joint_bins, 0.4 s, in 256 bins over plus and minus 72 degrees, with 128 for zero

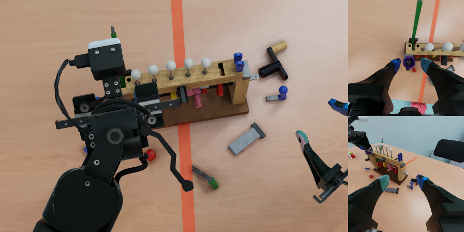R joints -17 35 -6 69 4 32 46, 255 -195 156, 79 61 -11, 62 -78 7, 59. L joints -8 -8 27 101 -1 36 75, 307 89 144, 51 5 -86, 13 -99 2, 44. Camera 40 25 918, 30 -2 -95, -6 -100 0

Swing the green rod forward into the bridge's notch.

128 128 128 128 128 128 128 167 132 126 130 137 132 130 134 125
